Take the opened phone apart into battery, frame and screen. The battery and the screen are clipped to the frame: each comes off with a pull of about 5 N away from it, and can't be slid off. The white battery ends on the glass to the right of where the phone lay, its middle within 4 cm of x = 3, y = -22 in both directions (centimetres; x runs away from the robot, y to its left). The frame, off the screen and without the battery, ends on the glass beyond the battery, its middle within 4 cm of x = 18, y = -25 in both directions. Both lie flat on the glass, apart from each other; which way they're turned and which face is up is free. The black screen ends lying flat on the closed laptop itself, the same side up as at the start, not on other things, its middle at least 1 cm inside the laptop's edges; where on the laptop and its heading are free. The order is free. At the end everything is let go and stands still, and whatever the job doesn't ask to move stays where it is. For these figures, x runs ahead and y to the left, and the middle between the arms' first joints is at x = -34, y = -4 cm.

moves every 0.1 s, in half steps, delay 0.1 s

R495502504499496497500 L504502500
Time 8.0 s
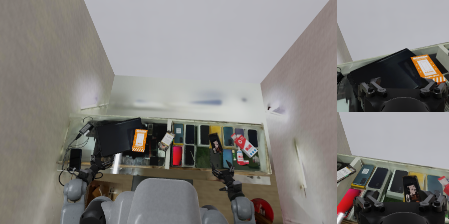C565 R579791303485559580598500519090e581723155 L410792314530556577594495467090e400748170

R490504505499490494500 L508504503
R478510512499480490500 L518506504500502500500
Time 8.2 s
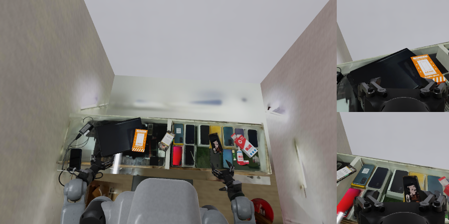C565 R578791303484559579598498521089e582723156 L411793314530556577594495467090e400748170

R472514518497474486500 L525508506500504500500e471484505
R458518526495464481500 L535512508497506501493e460482511
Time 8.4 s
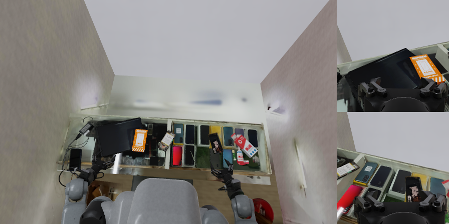C565 R576793305480561577595494530089e588723159 L413793315530556577594495466090e398747171

R449518532495454478500 L545518507497506501493
R447520533496450476496 L557520510498508499490
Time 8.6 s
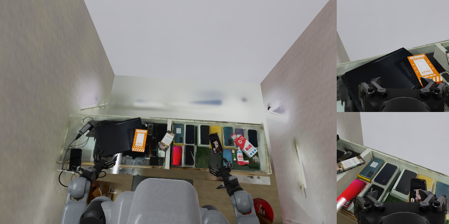C565 R571795308473564572589488544089e596722165 L417795316532557576593496464084e395747173

R448522534495450474500 L565522512497508501493e464506527
R446522535494450475495e602472617 L569524514497510501490e456506536
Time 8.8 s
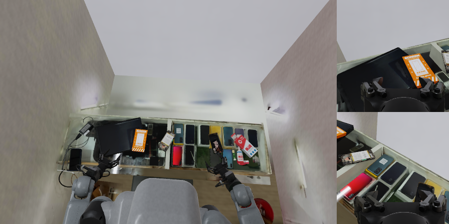C565 R566797311468568566579481559087e606720174 L423798317533558575593496463079e392748175

R446520535494450475500e596466630 L576524514497512501493
R446522535495450474500 L572528516497510501489
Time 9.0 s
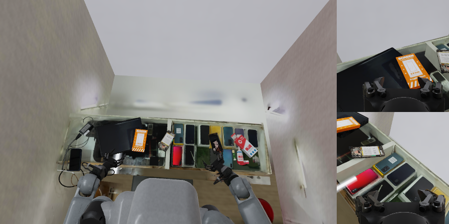C565 R561799315463572559566476571085e615717186 L430800319536559573591496459073e389750179

R446522535495450474500 L573528515498510499492
R447522533495450474500 L571528514497510501490e466522554
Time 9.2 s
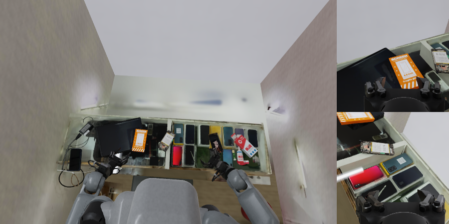C565 R556801318460576551551472582084e622714201 L438803320538559571589496456067e386753184

R447520533495450474500 L571528514497508501493e464522562
R447522533495448474500 L573528515497510501490
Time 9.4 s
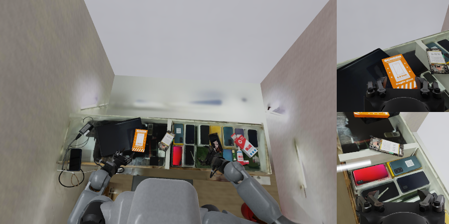C565 R551803321460581543534470589084e627708217 L444805322539560570588496453062e384755189

R447522533495448474500 L574530513496510500493
R449522532496450472495 L569528517497510501489
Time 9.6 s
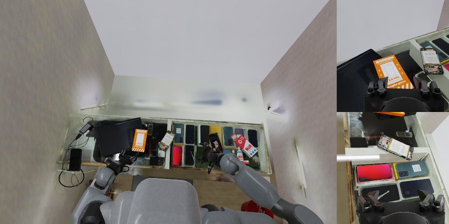C565 R546805325460585534515469594084e628701234 L452808323542561567587496450056e383759195

R448522531496450472495 L572528516497510501492e459514590
R446524530495448474495 L571530514496510502490e450506603
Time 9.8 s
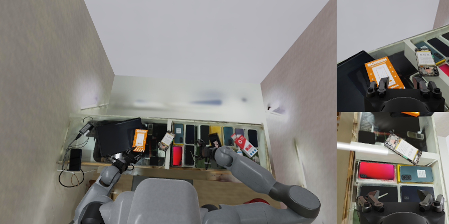C565 R541807328463589527496470595081e625695251 L459811325544561566585495448050e380761204

R448524531495448474500 L571530514496510502493
R449524532495450474500 L570534513497510501491
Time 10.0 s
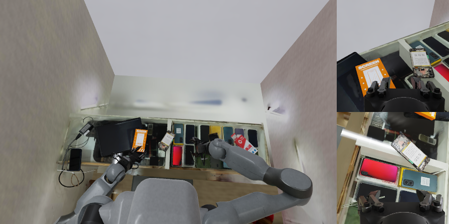C565 R536809331467593519477473593079e620690266 L466814327546562564584495445045e377763213

R447524533495450474500 L567538513499510502493
R446524535495450474500 L564542514497508501492e513526569
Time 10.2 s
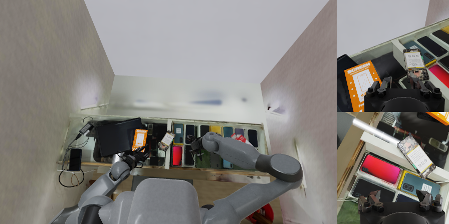C565 R531812334473596512459477588078e611686279 L473817328548563562582495442039e377765221

R446524535495450474500 L562544515497508501495e517526567
R443526535495450474500 L555548513499506502495
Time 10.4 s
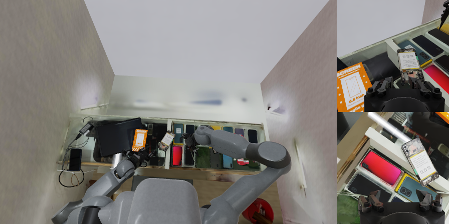C565 R526814338480598506442484580078e601684290 L479821329549563560580494440035e379768227

R440528536495450474500 L552550511499504502500
R425546545498458477488 L544544509497504501500e519518545
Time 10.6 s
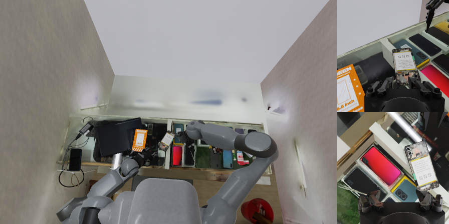C565 R520816341489599501428491569078e589684300 L485826330550564559579495439033e382771231

R412564554498464480488 L536538510e510508549
R419566544497474486492 L525530509501504503500
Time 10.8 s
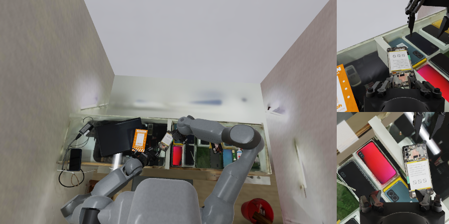C565 R513822347496600500420497560069e577687308 L488830332550564558578494438033e384772235

R427558537498482492500 L524526503
R452542524499490494500 L517516503
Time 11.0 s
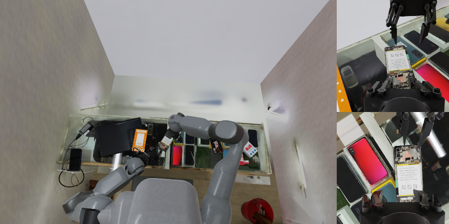C565 R506828351499600499416500555067e567691313 L491832332551564557578495437033e385773237

R468528513499494497500e475542510 L511512502e493494531
R485514505e498530503 L503506502e488490528
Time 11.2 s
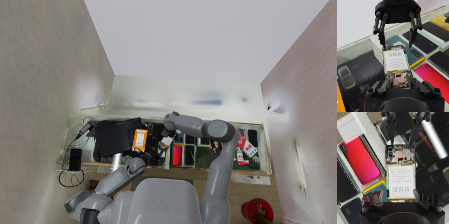C565 R502830353501600499415501552067e563695314 L492833332551564557578494438033e385773239

R492506497
hold
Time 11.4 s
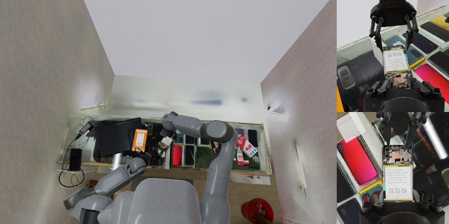C565 R501831353500600499415501552067e563697315 L492833332551564557578495437033e384773241

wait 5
R499504497 L502502504
R496506495 L505502508
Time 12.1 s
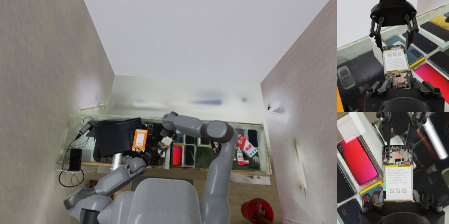C565 R501831353500600499415501552067e563697314 L492834333551564557578495437033e384773241

R493508493 L506502509e495494527
R494506494e508518498 L506502506e489488533
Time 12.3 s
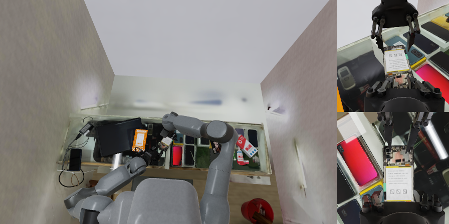C565 R501832352500600498415501553067e563698315 L493834333551564557578494437033e384772243

R493508493e511522497 L502502508
R494510491 L505502508
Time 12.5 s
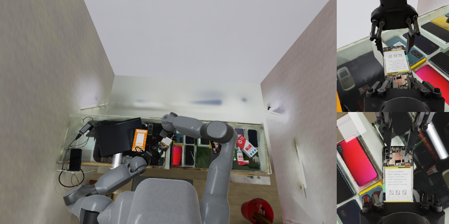C565 R501832352500600499415501552067e563700314 L493834334551564557578495437033e383771245

R494510491 L505502508
R496506495 L504502505e491488530
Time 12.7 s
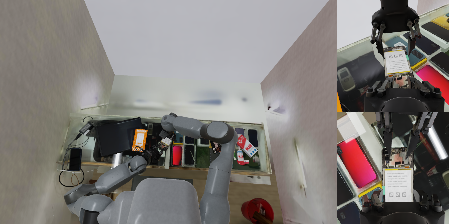C565 R500833351500600498415501553067e564701314 L493834335551564558578495437033e383771247

R495506497 L506502506e490486536
R493510496e508522498 L504502509
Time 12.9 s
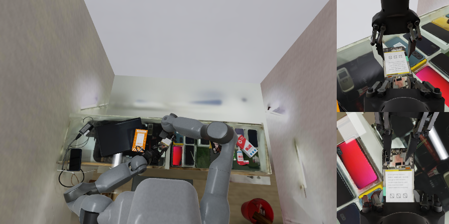C565 R500834351500600498415501553067e564702314 L494835336551564557578495437033e382770249

R493512496e509526496 L505502508
R496508495 L505502503
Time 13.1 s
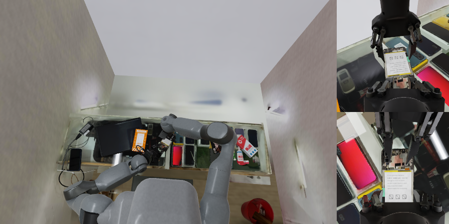C565 R499835350500600499415501552067e564704314 L494835337550564558578495437033e382770251

R500506500 L504502500e493488526
R501504503 L503504499e488484530
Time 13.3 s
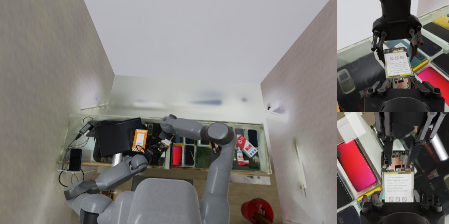C565 R499835350500600498415501552067e565705314 L495835336551564557578494438033e382769253

R502506501 L499506502
R499506502e509518496 L500506500
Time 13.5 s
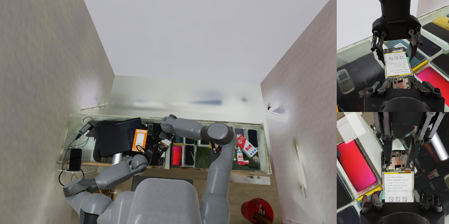C565 R500836350500600498415501552067e565706314 L494836337551564557578495437033e381768255

R499506502e509520496 L501506498
R498508499 L503504499e494488522
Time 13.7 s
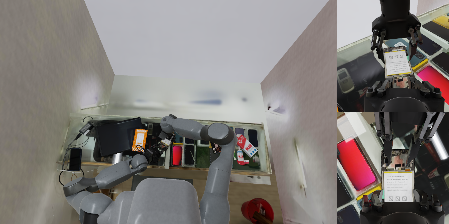C565 R499836350500600499415501552067e566707314 L494836337550564557578495437033e381767255

R502506501 L503504499e493486526
R502506501 L499506502
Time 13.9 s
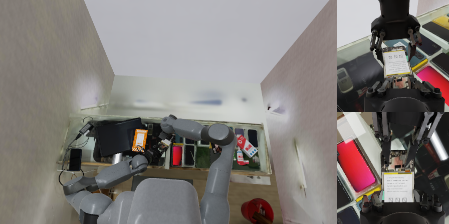C565 R499837350500600499415501552067e566708314 L494836337551564557578495437033e380767257

R500500500 L500500500
L500500500
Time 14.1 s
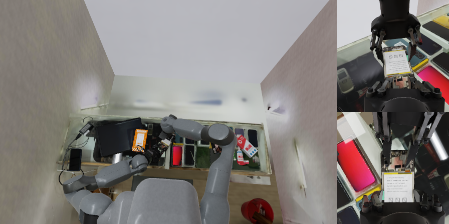C565 R499837350500600499415501552067e566708314 L494837337551564557578495437033e380766258

R500498500
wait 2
L500504500
L500510500
R500498500500500500479 L500510500
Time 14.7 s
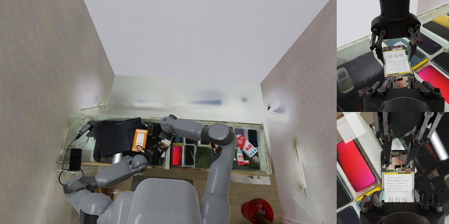C565 R499837350500600498415501552067e566708314 L494838337551564558578495437033e380766258

R500498500500500500479 L503508499
R500500500500500500486 L504504498e499494513
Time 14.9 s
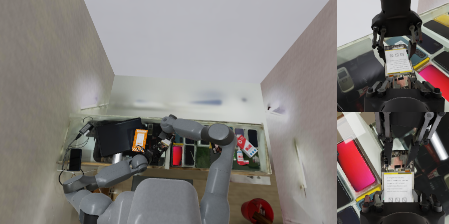C565 R499836350500600499415501552060e566708314 L494838337550564557578495437033e380766258

R500500500500500500488e507510497 L502502497e497492512
R500496500500500500488e509508496
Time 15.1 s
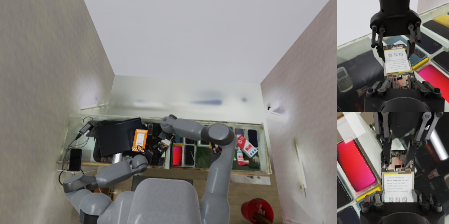C565 R500836350501600499415501552060e566708314 L494839337551564557578495437033e380766259

R498492499499500502488
R500486500
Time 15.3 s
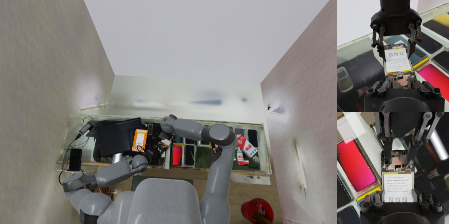C565 R500836350500600498415501552060e567708313 L494838337551564557578495437033e380765260

R499482502
R498476503 Le496490518
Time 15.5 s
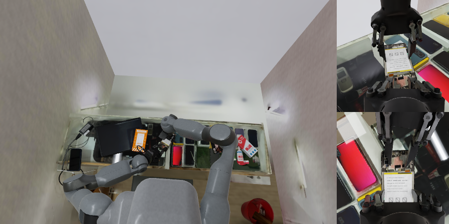C565 R500835350500600498415501552060e567708313 L494838337551564557578495437033e380765260

R498474503 Le495488520
R496482502 L498504499
